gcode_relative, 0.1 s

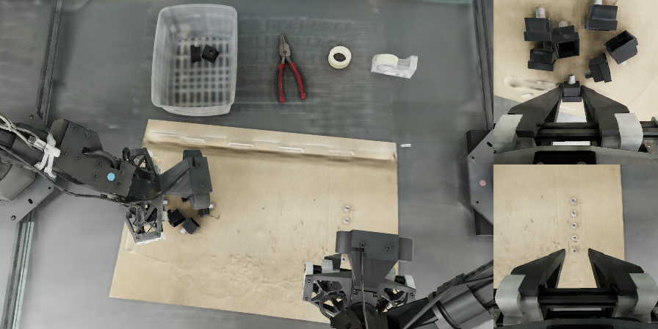R -148 -154 77, 53 -7 -85, -8 -100 3, 27. L -58 187 16, 0 0 -100, -97 -24 0, 23. Camera -168 -18 788, 24 5 -97, 4 -100 -4

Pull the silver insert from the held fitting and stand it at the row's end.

T1 G91 G1 X4.7 Y4.5 Z5.3 A2.0 B0.2 C0.4 S27.9
T2 G91 G1 X-0.5 Y0.5 Z9.4 A0.2 B-0.1 C-0.1 S0.0
